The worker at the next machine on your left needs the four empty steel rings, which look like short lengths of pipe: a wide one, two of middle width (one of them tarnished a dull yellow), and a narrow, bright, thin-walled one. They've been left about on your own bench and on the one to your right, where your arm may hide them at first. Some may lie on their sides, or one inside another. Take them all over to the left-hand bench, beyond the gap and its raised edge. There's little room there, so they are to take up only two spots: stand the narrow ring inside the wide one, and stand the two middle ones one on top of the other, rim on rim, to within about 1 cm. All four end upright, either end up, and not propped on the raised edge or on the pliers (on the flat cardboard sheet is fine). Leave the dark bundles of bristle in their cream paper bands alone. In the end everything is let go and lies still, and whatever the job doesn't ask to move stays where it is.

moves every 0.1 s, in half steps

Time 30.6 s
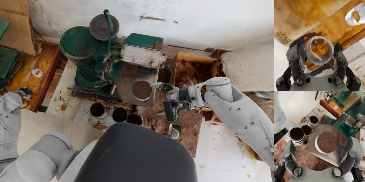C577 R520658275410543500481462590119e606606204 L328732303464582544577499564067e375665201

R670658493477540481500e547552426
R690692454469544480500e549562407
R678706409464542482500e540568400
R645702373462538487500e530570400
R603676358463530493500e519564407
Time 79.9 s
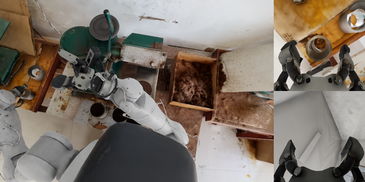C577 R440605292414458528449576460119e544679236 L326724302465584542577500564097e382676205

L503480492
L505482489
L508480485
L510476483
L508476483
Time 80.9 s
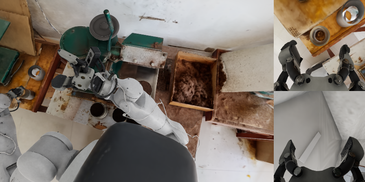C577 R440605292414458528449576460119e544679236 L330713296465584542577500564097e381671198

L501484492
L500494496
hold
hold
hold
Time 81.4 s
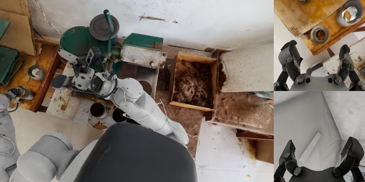C577 R440605292414458528449576460119e544679236 L330712296465583542577500564097e381670197

hold
hold
hold
hold
hold
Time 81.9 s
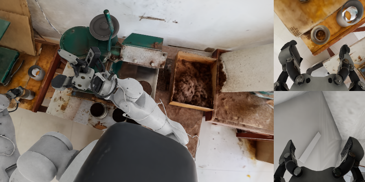C577 R440605292414458528449576460119e544679236 L330712295465583542577500564097e381670197

hold
hold
hold
hold
hold
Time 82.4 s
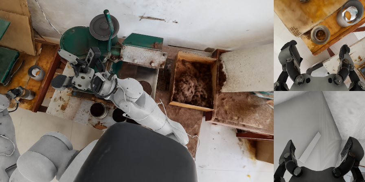C577 R440605292414458528449576460119e544679236 L330712295465583542577500564097e381670197

done
